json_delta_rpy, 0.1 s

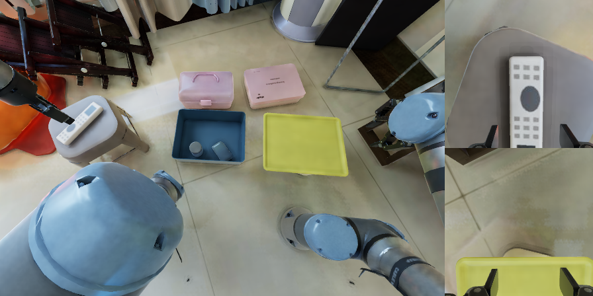R 295 -462 262, 0 0 -100, -100 6 0, 63. L 337 511 284, 0 0 -100, 54 84 0, 64. Camera 79 7 766, 31 1 -95, 1 -100 0

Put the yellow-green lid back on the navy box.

{"left": {"position": {"x": 11.7, "y": -14.5, "z": -0.1}, "rotation": {"roll": 0.0, "pitch": 0.0, "yaw": -1.8}, "grip": 0.72}}
